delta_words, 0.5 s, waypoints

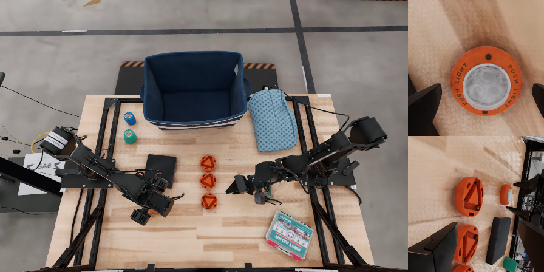R 99 940 203, -82 53 -23, -51 -85 -14, 53. L -204 1004 168, 10 99 -4, -44 1 -90, 78. Camera 1037, -1 91 42, 100 1 0

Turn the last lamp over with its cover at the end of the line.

R right 0 tipaway 0 open 1 L down 12 tipnear 5 tipright 9 open 2
